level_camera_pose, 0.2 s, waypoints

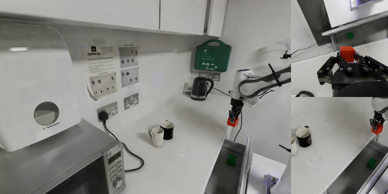R 593 494 837, 4 100 0, -81 4 -59, 50. Camera 585, 0 35 93, 100 1 0
R648623459504600500419504441050

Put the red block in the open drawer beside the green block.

R656628452500600500436500423010
